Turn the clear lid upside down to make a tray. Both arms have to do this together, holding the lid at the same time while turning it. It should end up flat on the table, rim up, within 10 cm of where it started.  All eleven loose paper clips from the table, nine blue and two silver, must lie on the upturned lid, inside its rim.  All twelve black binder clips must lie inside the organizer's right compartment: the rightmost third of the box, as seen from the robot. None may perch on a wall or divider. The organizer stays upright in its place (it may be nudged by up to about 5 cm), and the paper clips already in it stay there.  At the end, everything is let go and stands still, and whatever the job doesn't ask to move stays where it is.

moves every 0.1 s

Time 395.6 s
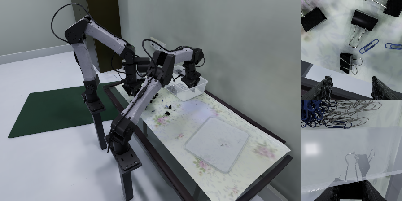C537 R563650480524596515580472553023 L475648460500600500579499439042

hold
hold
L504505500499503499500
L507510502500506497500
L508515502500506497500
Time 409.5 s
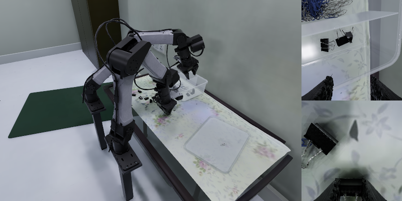C537 R522658433518597513561500421023 L557623478538590519583457535040

R486486482492498506490 L466461491501509501500
R493464492494486502490 L441486492502521511500
R503443507498474496490 L424504494503531518500
R521432532502455490490 L414517506504542521500
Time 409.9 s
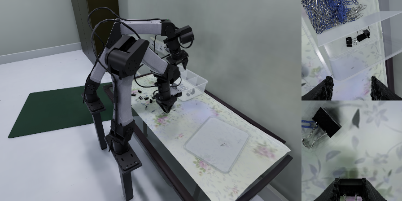C537 R522650433515598510572496431023 L538616476533593514592465519040

R531435547502440487490 L414520520504550520500
R534449551499431487490 L414522531503555518500
R531465550495426489490 L416521534503558517500
R534472553495432490490 L418521532502558515500
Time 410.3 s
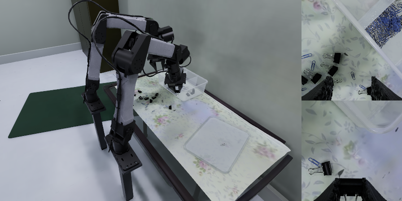C537 R537633450522595521597481485023 L510621488519598507595483475040

R539468560498438489490 L420521530501557515500
R544469565504453488490 L426520526499552514500
R546473566507465489490 L431519522498547514500
R539486558508478492490 L441517515497538513500
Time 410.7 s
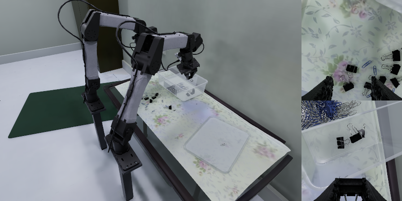C537 R556624472526591532590465525023 L489625501509599504578495438040

R534496554508486495490 L448516509496531511500
R520515538505492500490 L460513504496523509500
R512528529503494503490 L468512500496516508500
R500541515499496508490 L479509496496511506500
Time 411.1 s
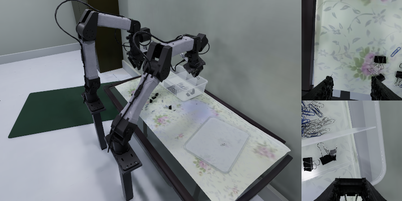C537 R565630482527590535587461531023 L479627505505600502565499424040

R495546509497497509490 L484508494496507505500
R493544506497497510490 L487507493497505505500
R493540506498497509490 L487507492497503505500
R494530507500498508490 L487507492497502505500
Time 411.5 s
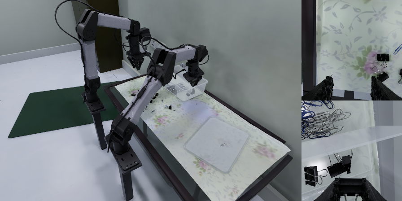C537 R565644482521593528589469534023 L479627505505600502562499422040

R494521507501498507490 L487507492497502505500
R495508508503498505490 L490506494497501504500
R495500509504498504490 L493503497498501503500
R495497508504498503490 L496502499
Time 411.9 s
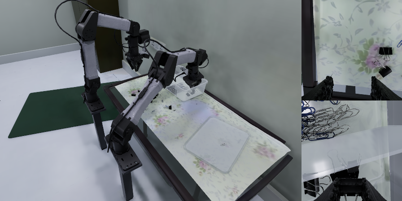C537 R565650482519595526590473535023 L476629503501600500561499421040

R495498508504498503490 L498501499
R494500507504498504490
R494499507504498504490
R495499506504498503490
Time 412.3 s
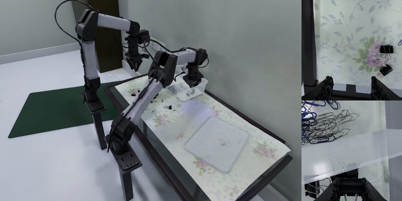C537 R564650483518595527590473535023 L476629503500600499561499421040

R496500504503499502490
R498500503
hold
hold
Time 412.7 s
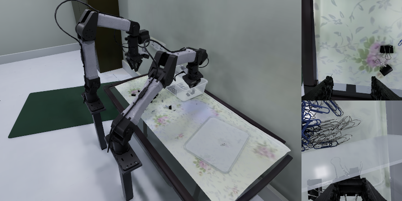C537 R563650484515594530590474536023 L476629503500600499561499421040

hold
hold
R501500501500500499514 L510508499502497497505
R502499501500500499513 L521514498504494493505
R502489501502500498512 L525528485504495494500
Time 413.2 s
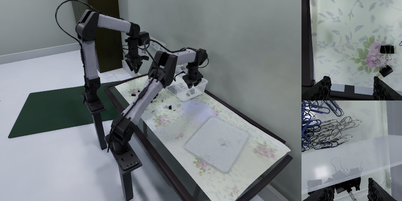C537 R563650484515594530590474536035 L476632501500600499562499422045

R502480502503500497500 L531536473503497494500
R501461501506500495500 L528538468502500496500
R501439500508500492500 L525535471502500496500
R500417500511500490500 L521528481501499497500
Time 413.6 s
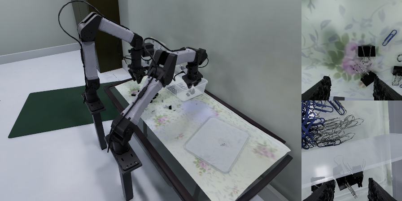C537 R563647483516594531590473535035 L480643489498600499559500419045

R501400502514500487500 L516524486501499498500
R491409486510504491500 L514516495501498498500
R479426471505508497500 L511510498501498497500
R462460455499517505500 L511506502501498497500
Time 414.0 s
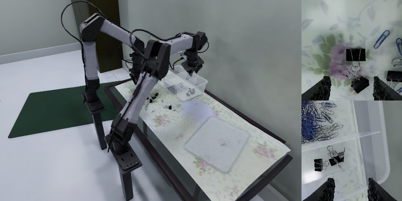C537 R559624480523589539588464530035 L481647486498600499559500419045

R451485447495526511500 L509506502501498498500
R437507447493535514500 L508505501
R431515455494541514500 L508505501
R425519463495544512500 L507505501
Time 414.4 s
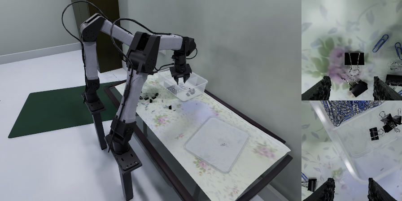C537 R537631462514597522599485505035 L483648486499600499560500420045

R427519469496546511500 L505503501
R432518470496547509500 L503501501
R435519470495546508500
R441518472495541506500
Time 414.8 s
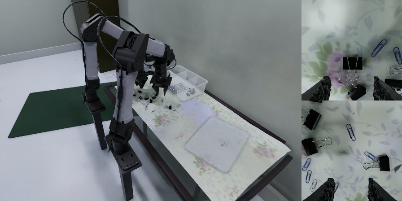C537 R511642451504600507595498468035 L484648486500600499560499420045

R446517474495537505500
R457512478496531503500
R464509481497525502500
R474503486498518500500
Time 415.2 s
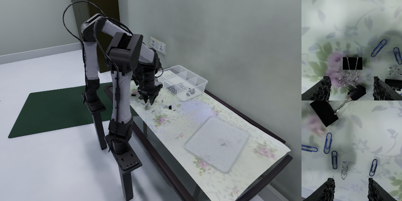C537 R497649444500600499584500446035 L484648487500600499560499420045

R481500489499512500500
R489495495501508499500
R494492498501505499500
R497490499502503498500
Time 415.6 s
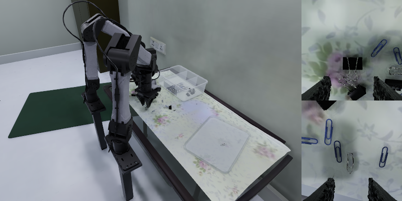C537 R493652441498600497579499439035 L484648487500600499560499420045

R498490499502502498500
R498490499
R497490499
R498492498
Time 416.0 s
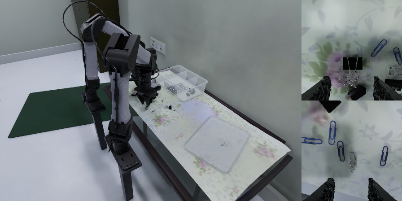C537 R493650442499600500578500438035 L484648487500600499560499420045

R499496497
R499499495
R499500495
R499500495
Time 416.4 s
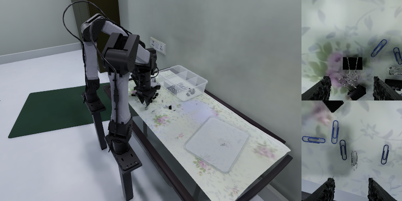C537 R492649442500600501578501437035 L484648487500600499560499420045

R500500496
R500500497
hold
hold
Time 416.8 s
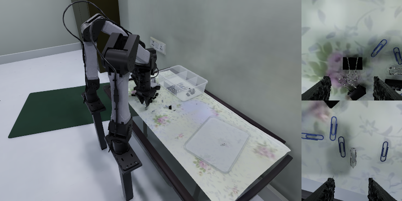C537 R492649441499600499578500437035 L484648487500600499560499420045

hold
hold
R501504501501499499493 L503507500500497498500
R502508503502499499493 L505515500501494497500
R503512503 L503521499501495497500
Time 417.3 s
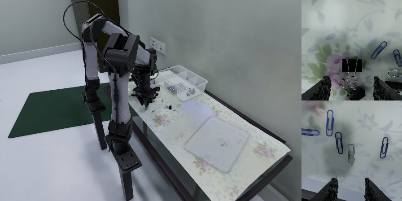C537 R491650440499600497578499437029 L484649487500600499561499421045

R504513507503499498500 L499525498500496499500
R505514509504499498500 L497521498
R505515510503499498500 L497517499500498500500
R504517509503499498500 L498512499
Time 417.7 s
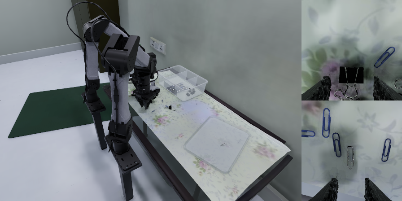C537 R491653439499600499578500437029 L483655486500600499563499422045

R504519508502499499500 L499508500
R503520505500499499500 L499506499
R502520504 L498506499
R503516505 L498506499
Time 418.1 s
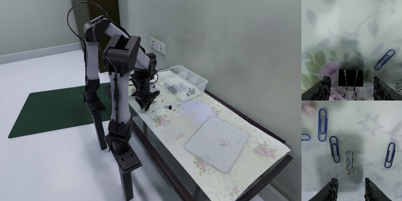C537 R491656439499600499578500437029 L484655486501600499563499422045

R503512505 L498506499
R504510507 L498504499
R503509506 L499502500
R503510505
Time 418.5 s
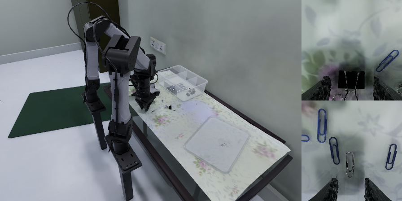C537 R491657439499600499578500437029 L483656486500600499564499423045

R503509505
R503508504
R502504503
R502502502
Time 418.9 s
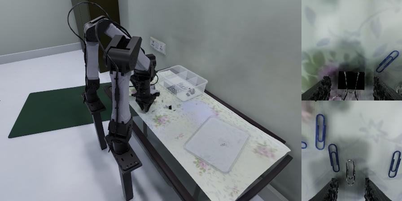C537 R492659440499600499578500437029 L483657486501600500564499423045

R502501502
R501501501
R501501501
R501501501499500500471 L499500500500500500460
R501501501499500500471 L500500500500500500460
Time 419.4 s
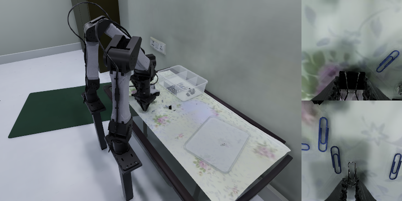C537 R492659440500600499578500438011 L483657486501600499564499423025

R501500500499501500489 L500500500500500500476
R501498499499501500494 L500499500500500500478
R501498499499501500494 L500499500500500500478
R501498499499501500494 L500499500500500500478
R501498499
R501498499
R500498499
R500498499
R500498499
R500498499
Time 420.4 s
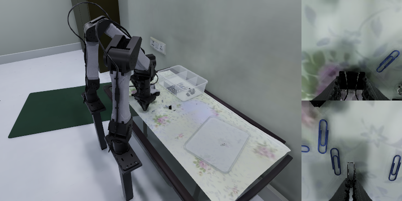C537 R492659441500600499578499438006 L483657486501600499564499423023

R500498499
R500498499
hold
hold
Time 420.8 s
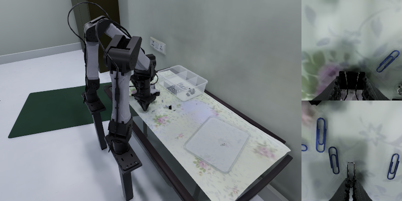C537 R492658440500600498578499438006 L483657486501600499564499423023

hold
hold
hold
R495490490496500503494 L490491496498500505490
R491480478490500504494 L480481492496501509490
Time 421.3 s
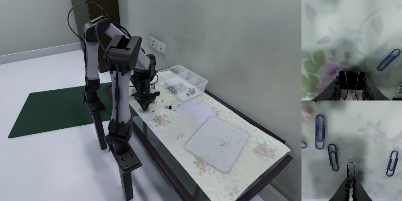C537 R492658439500600496578498438006 L482656485498600499564500423023

R496461486495498503494 L492462498500509505490
R502445498501496501494 L511445506504518497490
R526446488505503499494 L543441503509538490490
R548455472505511499494 L563447494511555488490
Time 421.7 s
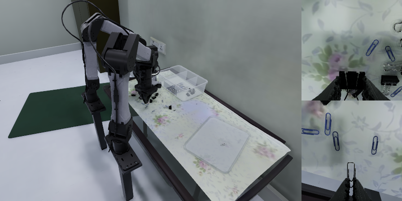C537 R493646440499600496578498438006 L486644487501600502554502416023

R563472450501518500494 L573459483513567489490
R566480446500518501494 L576469480513572492490
R565484450501517500494 L576476482515572493490
R567484453502517499494 L579476483515571492490
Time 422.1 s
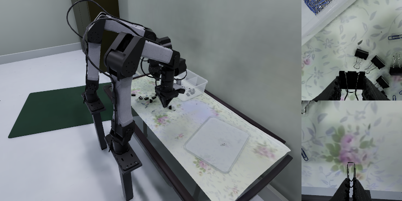C537 R520638421498600498554499416006 L513630479520598509483513402023

R567490453502518499494 L581474486515563489490
R567497453500518500494 L584474488514556487490
R565506451499518502494 L584480494511541486490
R564508452499519502494 L584485497508530486490
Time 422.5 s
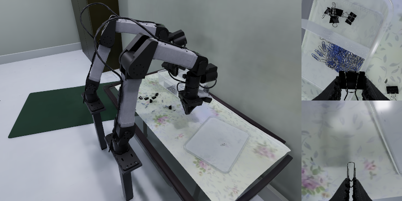C537 R544637405499600499529499404006 L538622477536593510443530424023

R565510452500519502494 L578495500505519487490
R565512453500519501494 L571501500502512488490
R565515458501516498494 L551519498500508493490
R564518464501514496494 L537533496498506498490
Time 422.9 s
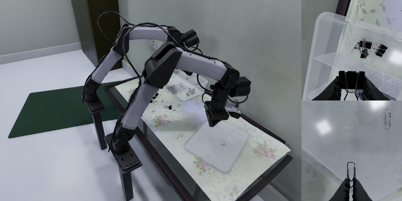C537 R567641389500600499507499400006 L556624479544589510439538431023

R543526475501509497494 L521545493497506503490
R526533484500506499494 L516548493497505505490
R507532492500503502494 L512545492496505505490
R502529497500501502494 L512541493496504504490
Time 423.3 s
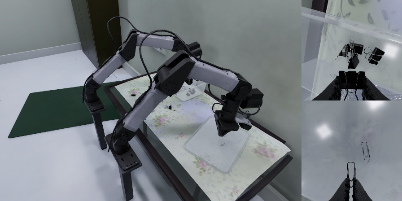C537 R574648384498600499500499400006 L558640479535593509435531431023

R501520498 L511532492496504502490
R500515498 L510525492497504501490
R501512498 L510515492497504499490
R500512498 L510508493497504498490
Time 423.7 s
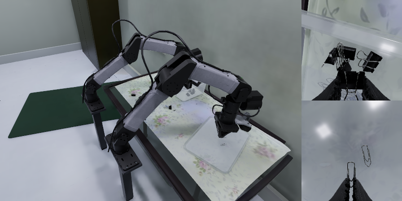C537 R574650384498600499500499400006 L557647479531595508433528431023

R500512498 L511504493497504497490
R500512498 L511504493497504497490
R500510498 L510504493497504497490
R501506498 L510505493497504497490
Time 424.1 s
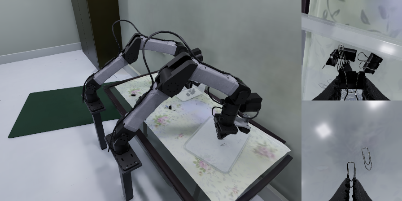C537 R574652384498600499500499400006 L558647479531595507433528431023

R501503498 L509505493497503498490
L508503495498502497490
L507500497499502497490
L504498499
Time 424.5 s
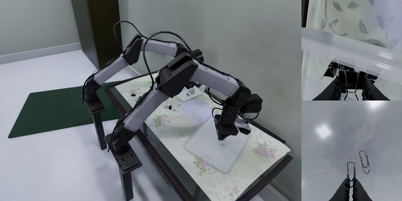C537 R575653384498600499499499400006 L560648478533594505432527432023

hold
hold
L498500501
L497500501
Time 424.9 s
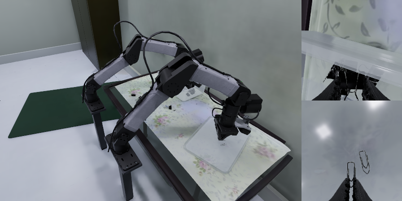C537 R575653384498600499499499400006 L561648477534594504431528433023

L497500501
L497499501
L499497501
L499497501
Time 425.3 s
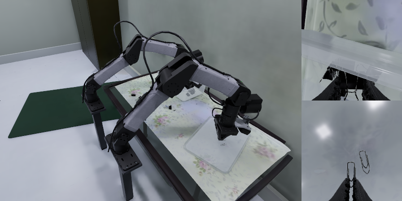C537 R575653384498600499499499400006 L560649477533594504431527433023

L500496501
L500496501
L500496501
L500496501
L500496501
L500496501
L500496501
R495499500500500502523 L500496501501499500523
R491499500500500503523 L501495501501499499523
R488491500500500505518 L501486501501499497520
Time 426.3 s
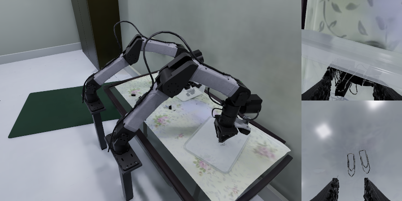C537 R574653383497600499499499400028 L560649477533594504431527433045

R487482499500499506500 L501477501501499496500
R496464505500497499500 L501457501502499492500
R508448510501495492500 L500442501502499489500
R487449527501489491500 L496432501502499489500
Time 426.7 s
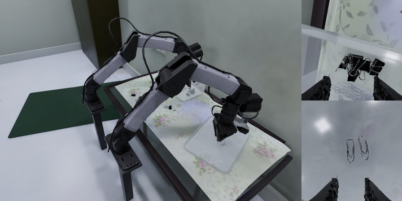C537 R572650384494600499501499400028 L561636477541591505434534433045

R462452541502483492500 L494429500502499489500
R439460555501478495500 L473446499499492496500
R437469559501476495500 L453461497495486503500
R441480557502477495500 L430488496489470511500
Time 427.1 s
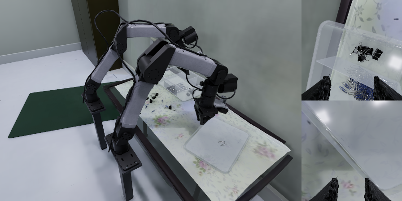C537 R552640400495600498523499403028 L553617476547588506441537428045

R444486554503478494500 L417509496484457516500
R445491554504479493500 L415529497480443518500
R446493557504480493500 L418537498478434518500
R445497558505480493500 L426538500478428516500
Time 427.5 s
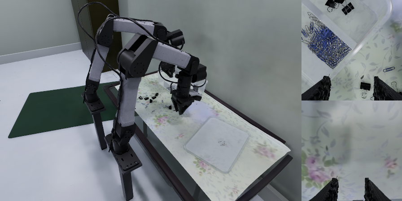C537 R530641416495600496549499413028 L527623474527596506479512403045

R445501558506481493500 L431535503478424515500
R444505555506482495500 L434532504479423514500
R445506555506482495500 L435531506479422514500
R451506551506484496500 L434531504479424514500
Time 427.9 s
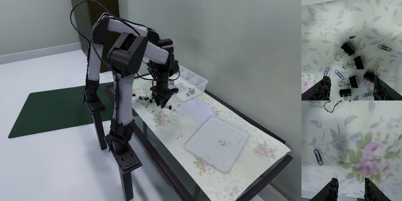C537 R509645432498600495570498429028 L507634477510600500548496413045

R454507546505485497500 L435531502479427514500
R463508537504489498500 L439528502481434513500
R468510531502491499500 L446526502483440512500
R477508524502494499500 L456522501486450510500
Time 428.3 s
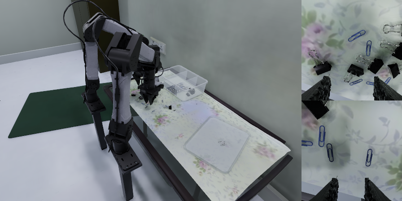C537 R496648442499600495581498441028 L486643480500599486592494461045

R483504521503496499500 L463519499488458508500
R492499517504498499500 L472515498490469506500
R497497514504500499500 L478511498492478505500
R499496513504501499500 L487507497495486504500
